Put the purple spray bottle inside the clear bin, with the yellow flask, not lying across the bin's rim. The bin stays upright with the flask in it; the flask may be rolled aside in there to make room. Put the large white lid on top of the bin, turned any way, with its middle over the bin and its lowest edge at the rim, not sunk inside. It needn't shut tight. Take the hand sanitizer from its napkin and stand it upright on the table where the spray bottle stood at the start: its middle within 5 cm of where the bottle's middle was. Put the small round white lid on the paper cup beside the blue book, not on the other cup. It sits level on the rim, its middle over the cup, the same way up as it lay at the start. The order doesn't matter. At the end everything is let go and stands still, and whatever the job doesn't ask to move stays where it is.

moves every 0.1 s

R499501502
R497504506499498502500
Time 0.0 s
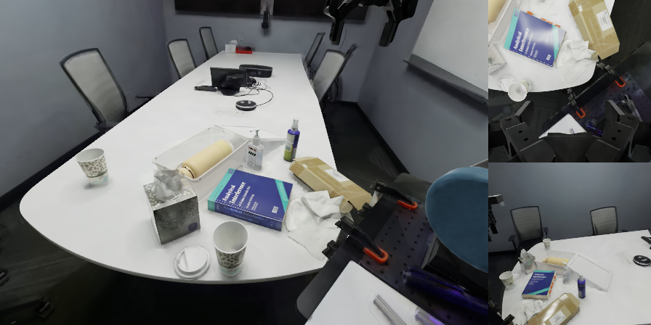C534 R553513367501600499600499506085

R493508513498496503500
R489514522498493506500
R484521532497491509500
R481527542497488511500
R479534552496485514500
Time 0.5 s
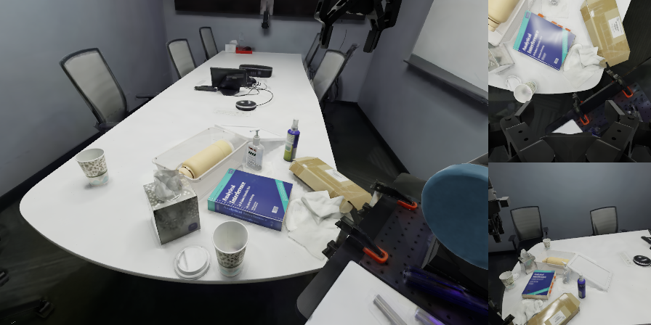C534 R549517375494600497599506513085

R478541560497483517500
R479547568498481519500
R480553574500479522500
R484557579502478524500
R488561583505477526500
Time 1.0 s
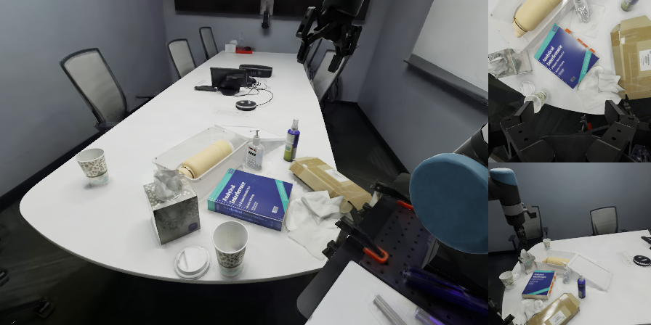C534 R543530396475597493591526532085

R494565585508476527500
R500567586512476528500
R506569585515477528500
R512570583519478529500
R518570579522479528500
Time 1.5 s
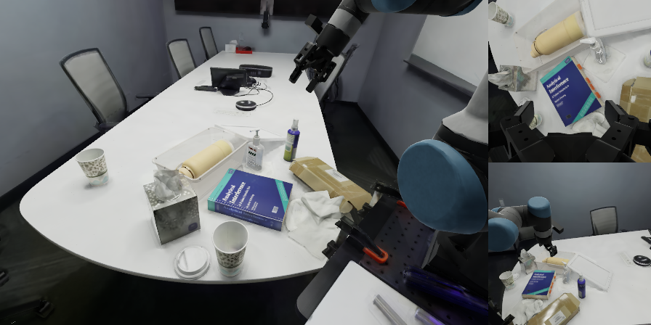C534 R543549422450586495569543557085

R524569574525481528500
R530568568528483526500
R534565561530485525500
R537562554532487523500
R539558546532489520500
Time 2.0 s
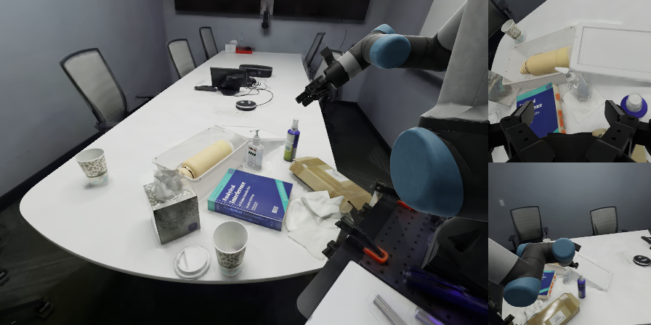C534 R551568443428569508545538580085

R540553539533491518500
R539548532532493516500
R538543526530495514500
R535538520528496512500
R531533515525498509500
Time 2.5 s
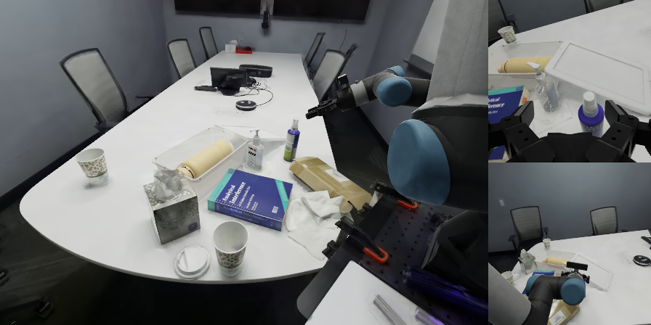C534 R563582454417552522534516593085

R527527510522499507500
R522522506517499506500
R516516503512500504500
R510511501507500503500
R505507499504500502500
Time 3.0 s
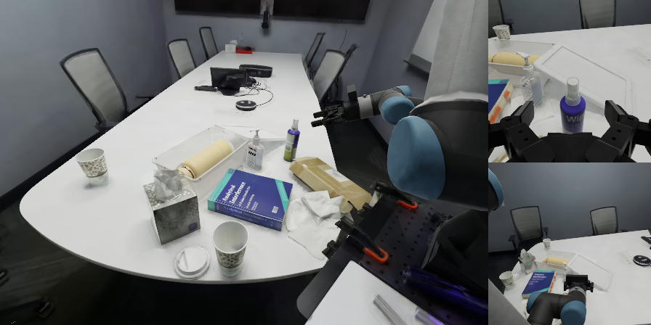C534 R569587456415543529533501594085

R502505499
R501503498
R500503498
R500502498
R500502498
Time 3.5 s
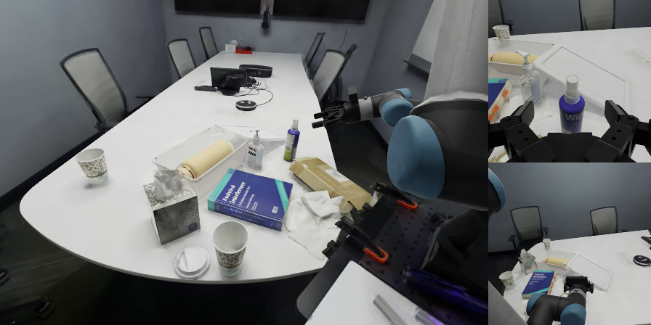C534 R569588456414542530533500594085

hold
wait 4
R496502503
R485509510
R471517517
R457525522
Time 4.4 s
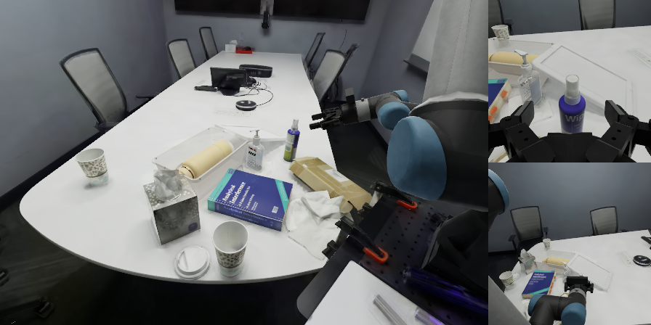C534 R567590457414542530533501594085

R450528523
R454525519
R466518513
R478511507
R488506504
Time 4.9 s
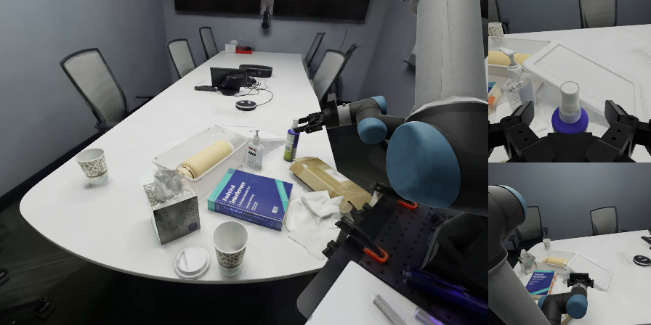C534 R555597462414542530533501594085

R494503502
R497501502
R498500502
hold
R499500501500500499460
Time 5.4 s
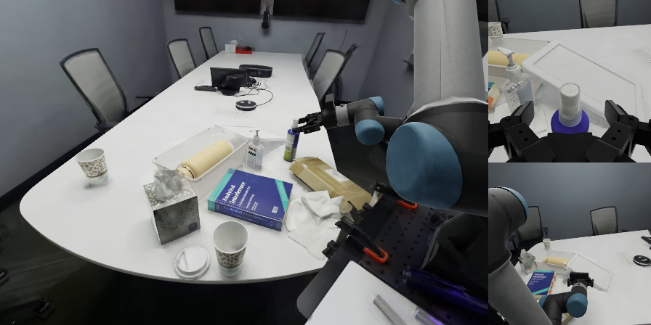C534 R554597463414542530533500594085

R500500500500500500460
R500500500500500500460
hold
R500499500500500500460
R500499500500500500460
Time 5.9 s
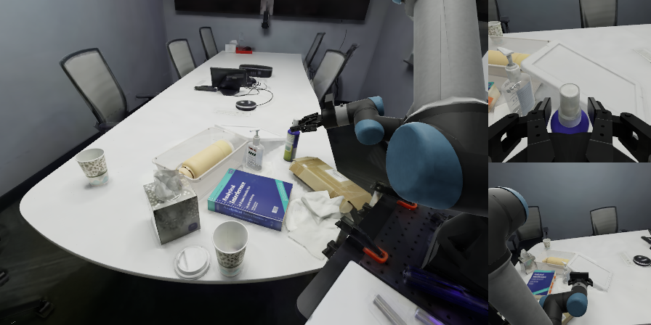C534 R554597463414542530533500594044

R500499500500500500460
R500499500500500500460
R500499500500500500470
R500499500500500500473
R500499500500500500473
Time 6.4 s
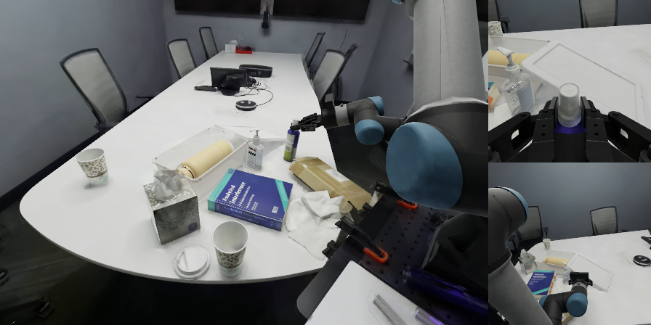C534 R554597463414542530533500594026

R500499500500500500473
R499499501500499499490
R494499504501497496490
R487497508501495492490
R479494513502491486490
R470489516503487481490
R461481517504483476490
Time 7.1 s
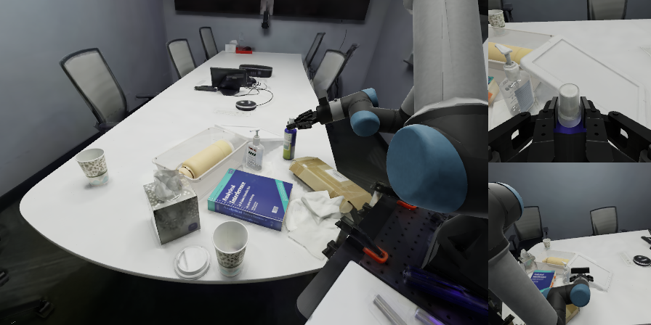C534 R549597465417551524526497596026

R454472516505478471490
R448461511506475468490
R444448504507471465490
R443436495508468464490
R444424485509466464490
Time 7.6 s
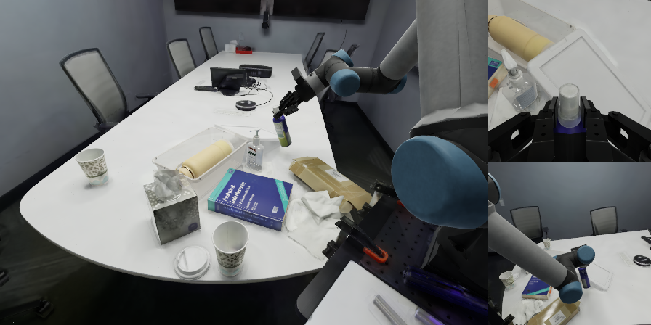C534 R534585468434575508497487599026

R447415475509465465490
R452408467509465466490
R459406461509466468490
R466408459508469471490
R474415459507472475490
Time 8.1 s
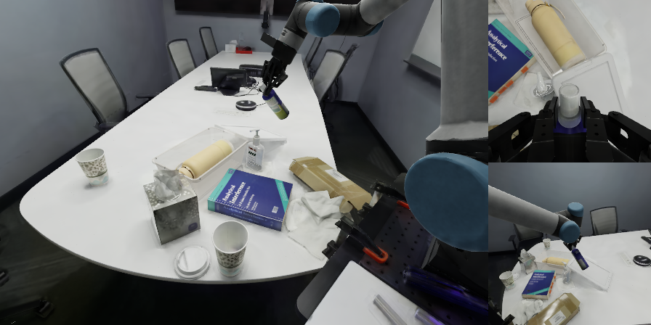C534 R520560458463593496459487590026

R481427464506477480490
R487444472505483486490
R492463482504489491490
R496477491502493495490
R498487496502497498490
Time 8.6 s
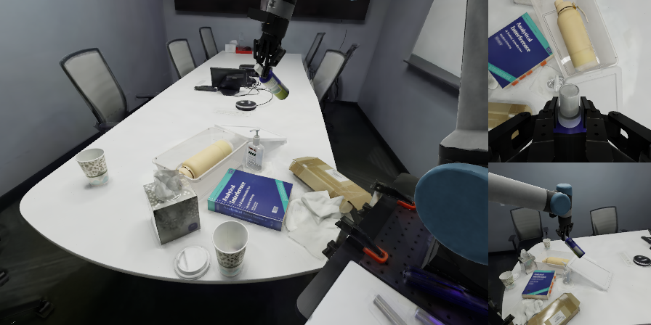C534 R516545450478597495442491581026

R499493500
R499496501
R499497502
R499498502
R500499501
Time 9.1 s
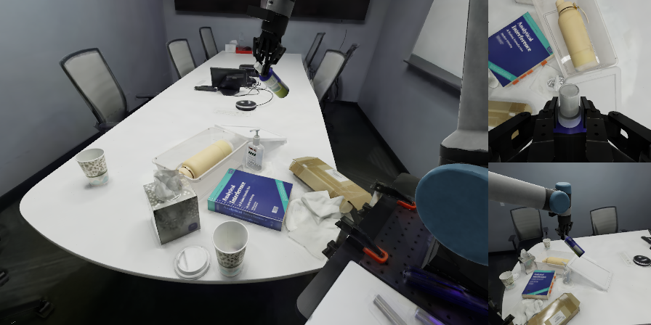C534 R516544450478597495442491581026

R500499501
hold
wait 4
R492507495499498498490
R472523483499494493490
R443545464499489487490
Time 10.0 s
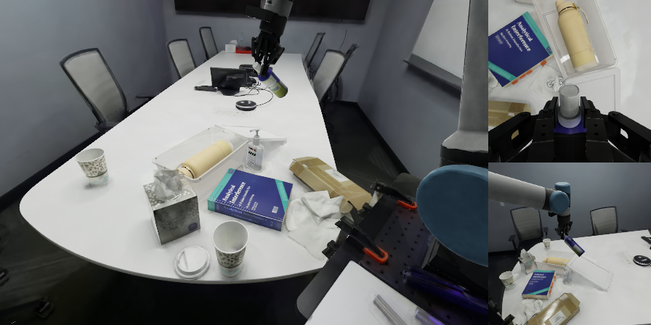C534 R514545449480598495440491580026

R413570440500483480490
R423562447500485483490
R409576428503481480490
R433558444502486485490
R423568427505483482490
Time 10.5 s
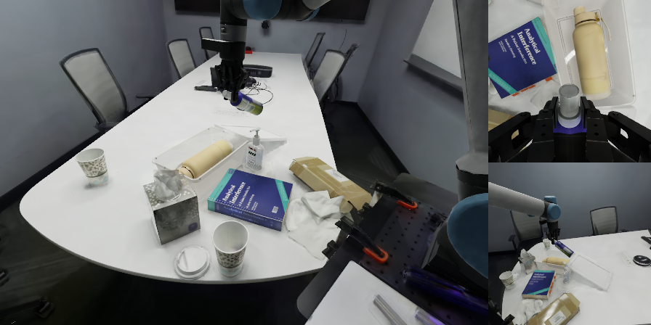C534 R490563432499600495427503569026

R419574415507481480490
R435561429506484484490
R439559427507484485490
R453548440506487488490
R468535457504491492490
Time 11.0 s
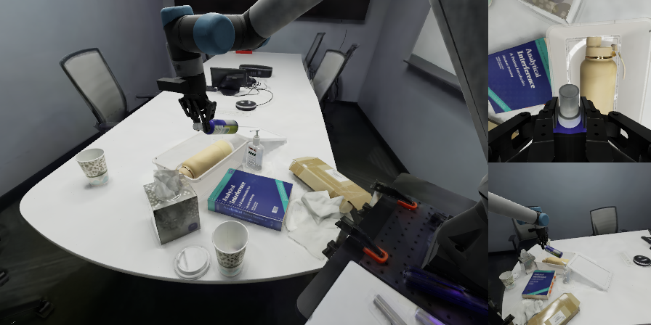C534 R471580411515599502418511557026

R480523472503494494490
R489515485501497497490
R495509493
R497507497
R499505498
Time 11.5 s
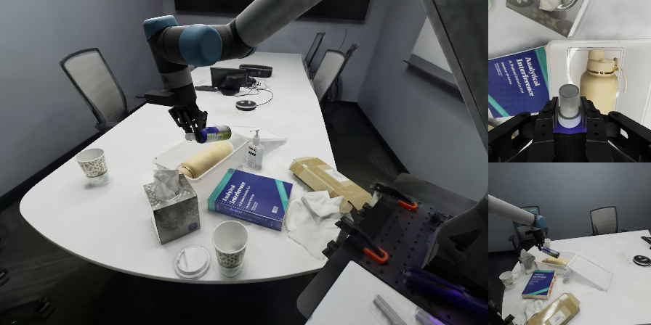C534 R467584406518598505417513554026

R499504499
R500503500
hold
hold
hold
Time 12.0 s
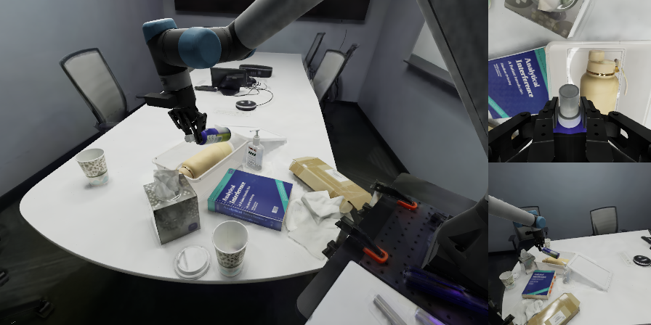C534 R467585405519598504417514554026

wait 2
R501505501
R501511501
R502517501
R502522501
R503524501
R503526501
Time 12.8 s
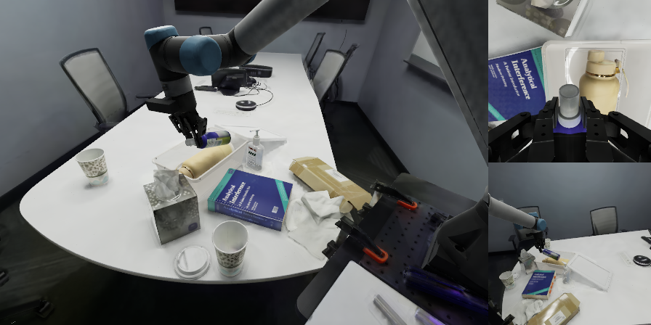C534 R467589406518598505417513554026

R504525501
R504525501499500499490
R504526501
R504526501
R504527501
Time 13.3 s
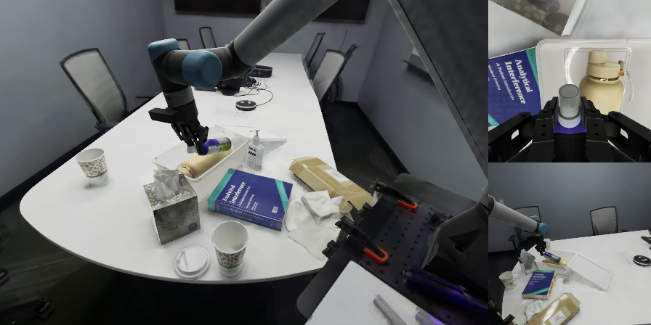C534 R467596407519598504417514554026

R504527501499500498490
R504527500
R504525500
R502525500500499498490
R501525500
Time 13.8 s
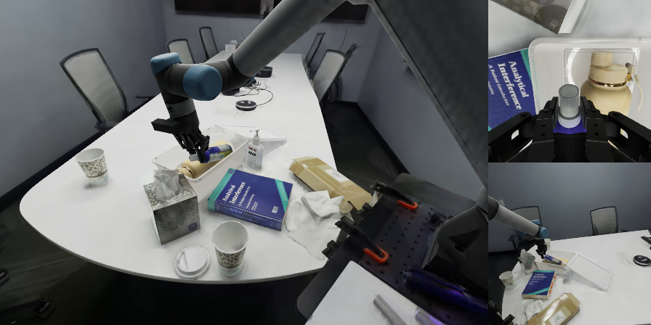C534 R468604407520598504417515553026

R501525500500498497490
R500525500500498497490
R500524500500497497490
R500522499500497497490
R499520499500497497490
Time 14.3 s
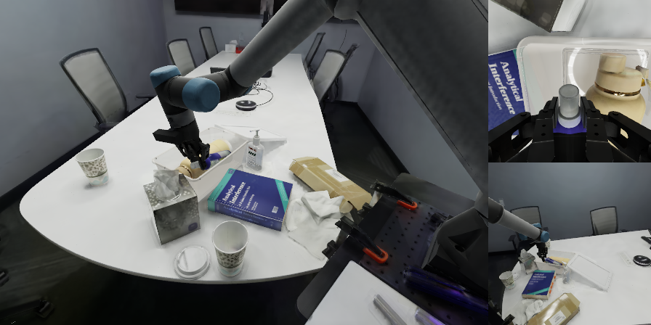C534 R468611407523597504416518552026

R499518499500498498490
R499514499
R499512499501499498490
R499512499501499497490
R499511499502499497490
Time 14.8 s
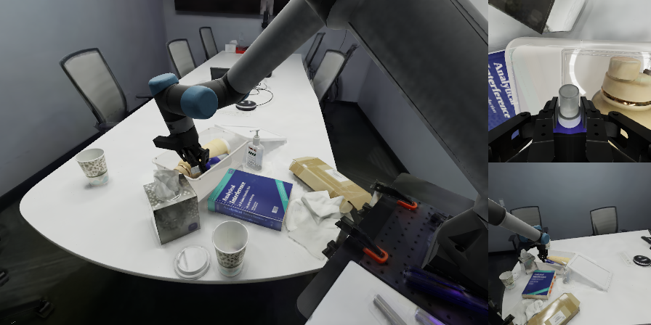C534 R468615407525597505416519550026

R499511499502499497490
R499511498502499497490
R499510498502499497490
R499509498501499497490
R499508499501500497490
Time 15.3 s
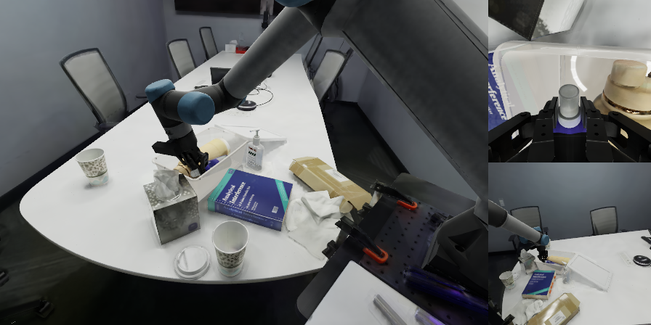C534 R468618407528596507416521550026

R499508499
R500507499501500498490
R500507498
R500506498501499498490
R500505498
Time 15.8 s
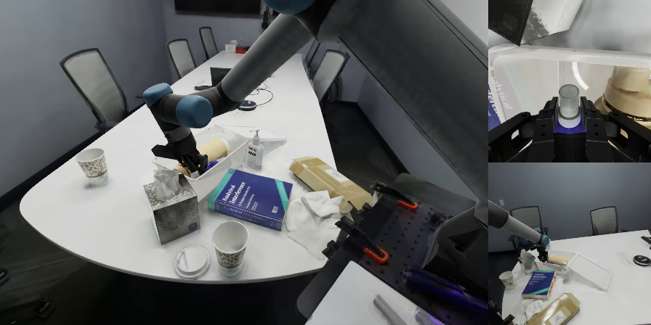C534 R468620407530595508416522550026

R499505499
R499505499501500498490
R499505499
R500505498
R500505498
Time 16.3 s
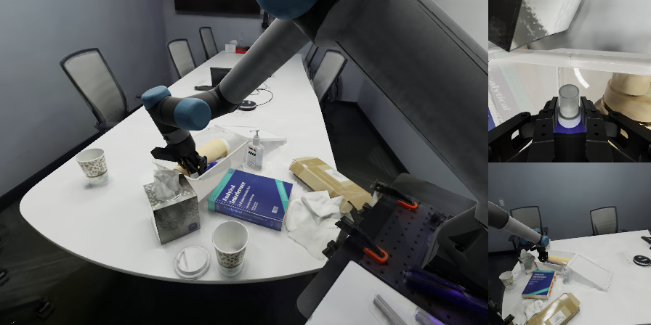C534 R468621407531595509417523550026

R500505498501500498490
R500505498
R500505499
R500504499
R500503499
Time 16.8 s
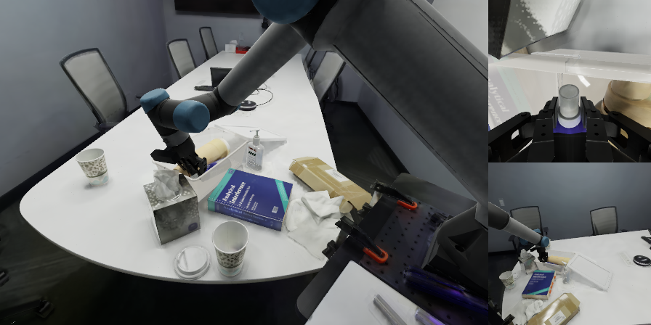C534 R468623407532594510417523550026

R500502499
hold
hold
hold
R500500499500499499517
R500499499500499499517
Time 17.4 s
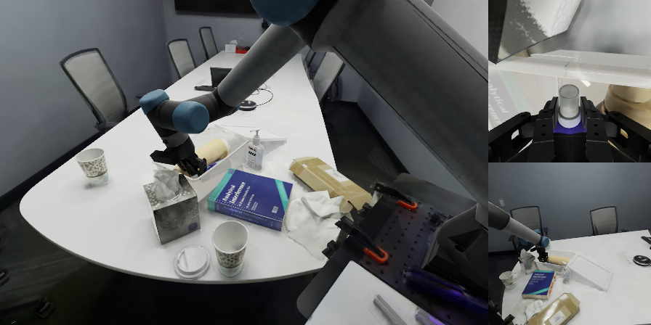C534 R468623407533594510417524550026

R500499500500500500517
R500499500500500500517
R500500500500500500511
hold
hold
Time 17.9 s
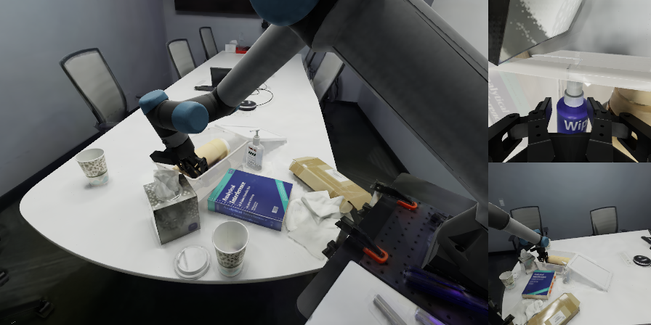C534 R468623406533594510417524550043

R509476510499503502500
R528433525499510506500
R539411531498513509500
R536420527499512508500
R527441519499508506500
R516465510499505504500
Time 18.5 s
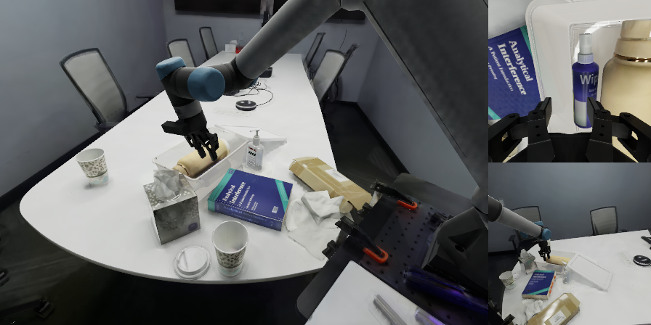C534 R476604413528596506421520558043

R509482505500502502500
R504490502
R503494501
R501496500
hold
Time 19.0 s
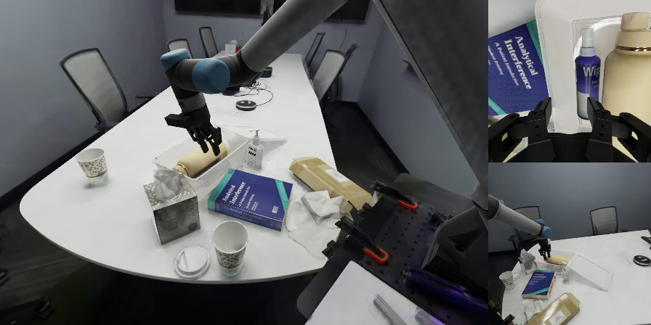C534 R478600414527596505421519559043

hold
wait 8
R510497511499504502500
R537487537498513508500
R574473568498524515500
R608458590499533522500
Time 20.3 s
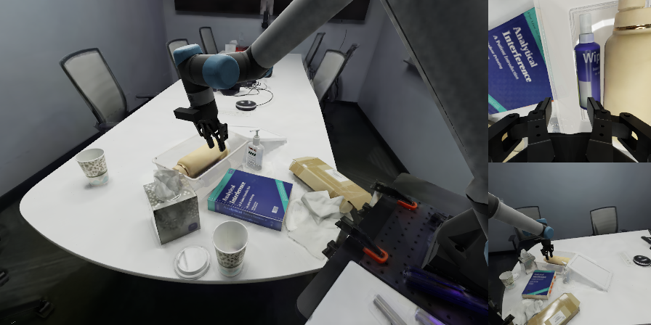C534 R485598422522598502426515565043

R595462577500529519500
R603459574501530520500
R587465557502524517500
R564474540502518513500
R543483525501511508500
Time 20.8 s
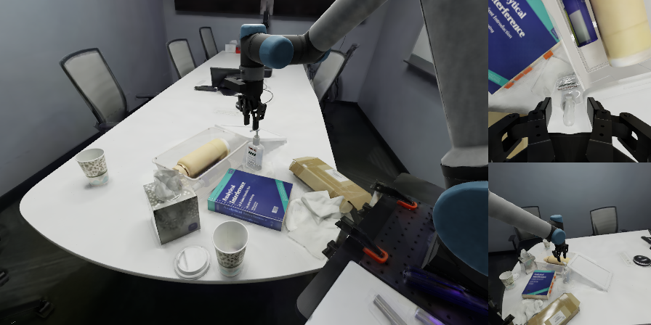C534 R512588442503600499445502583043

R524490513501506505500
R513494506500503502500
R506496502
R504497501
R502497500
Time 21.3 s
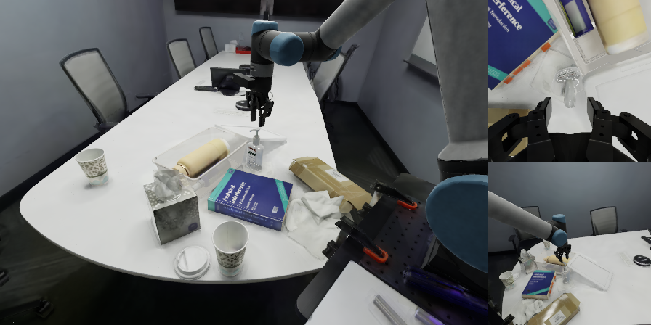C534 R516586444500600500448500586043

R501498499
hold
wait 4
R499520501
R500554502
R501572501
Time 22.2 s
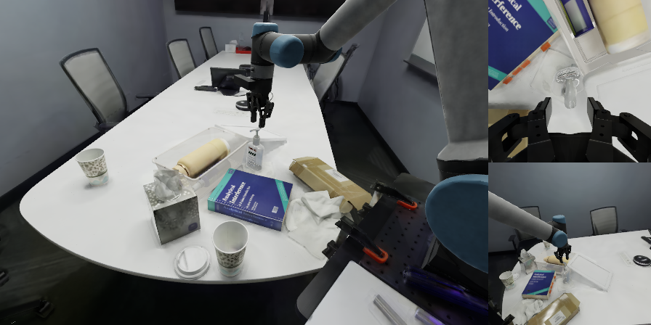C534 R517589445500600500448500586043

R501565500
R502548499
R502530499
R502517499
R501510500
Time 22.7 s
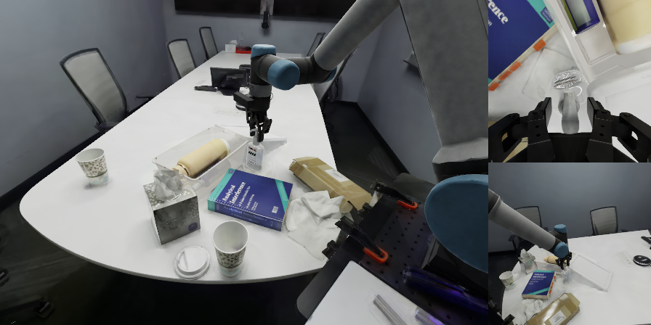C534 R517602445500600500448500586043

R501507500
R501505500
R501503500
hold
hold
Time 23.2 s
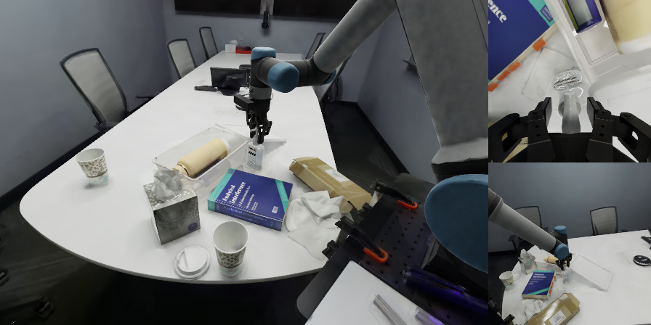C534 R517604445500600500448501586043

R500499500500500500460
R500499500500500500460
R500499500500500500460
hold
R500498499500500500472
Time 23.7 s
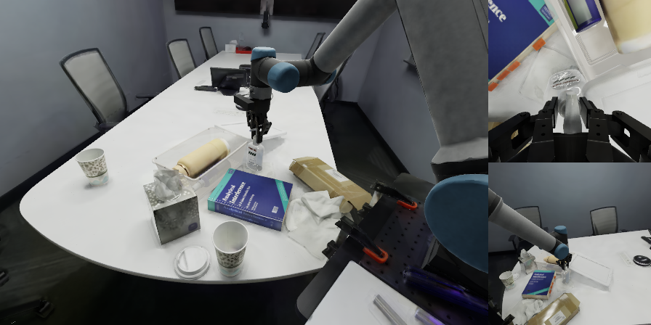C534 R517603445500600500448500586027

R500498499500500500473
R500498499500500500473
R500498499500500500473
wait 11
R503491496
R510478489
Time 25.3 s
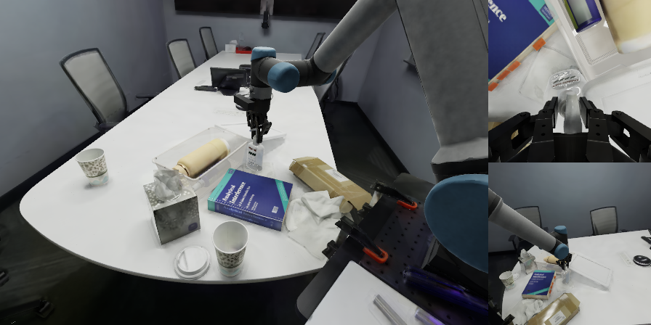C534 R517603444500600500448501586027

R514472485
R512474487
R509479491
R505486495
R502490498
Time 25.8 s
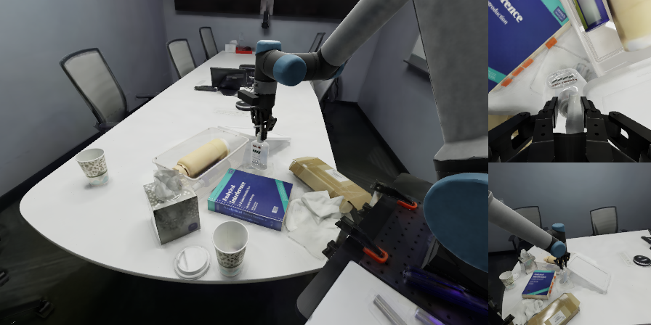C534 R520598441500600499448501586027

R500493500
R500494500
R499495501
R500496501
R500498501
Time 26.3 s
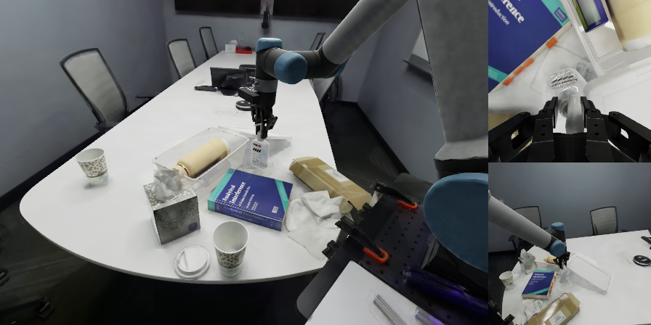C534 R520596441500600500448501586027

hold
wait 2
R504502503500499500490
R516503512500496500490
R534505525500492500490
R554508538500487500490
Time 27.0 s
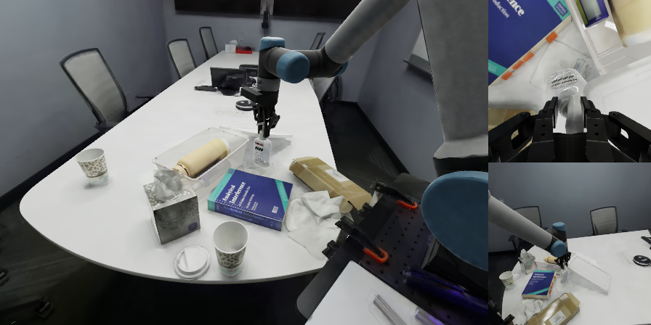C534 R524596443500600500446500584027

R571510548500483500490
R583512553500480500490
R587512552500480500490
R582512546500482500490
R566510535500485500490
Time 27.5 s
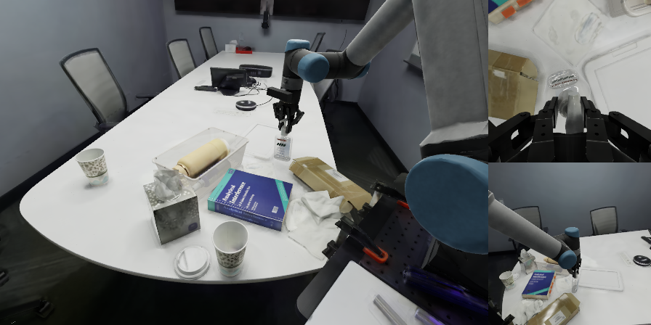C534 R547598458500600500431500572027

R545508523500490500490
R527506513500494500490
R514505507500497500490
R506504504
R503504502
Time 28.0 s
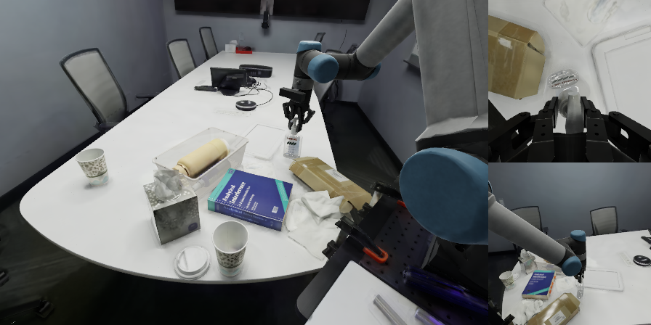C534 R556599462500600500426500567027

R501504502
R500504501
R500503501
hold
hold
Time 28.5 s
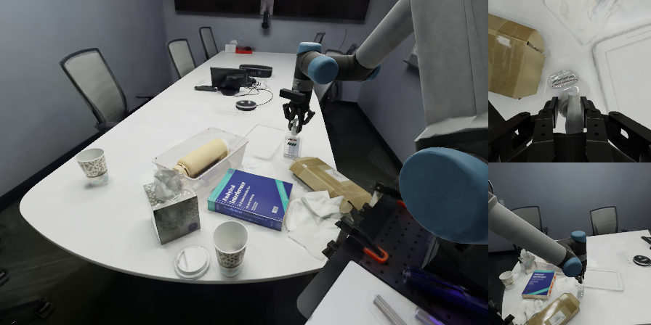C534 R556600462500600500426500567027

hold
R499500500
R499501500
R500502500
R500503499
R500504499
R500504499
R500504499
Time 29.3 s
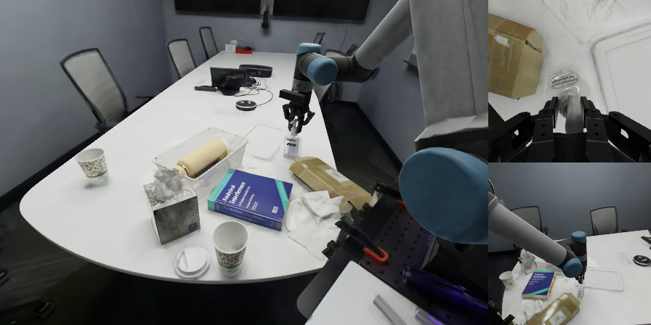C534 R556601463500600500426500567027

R500505499
R500505498
R500505498
R500505498
R500505498
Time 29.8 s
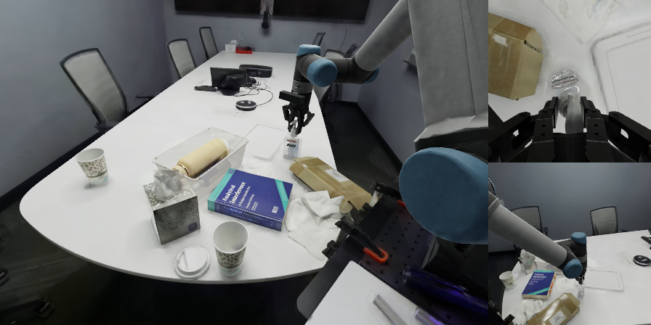C534 R556602463500600500426500567027

R500504498
R500503498
R500502498
R500502498
R500501498
R500501498
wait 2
R500500500500500500517
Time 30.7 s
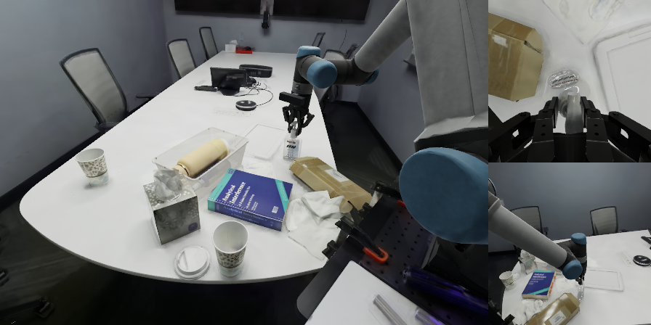C534 R556603462500600500426500567027

R500499500500500500517
R500499500500500500517
R500499500500500500517
R500499500500500500511
hold
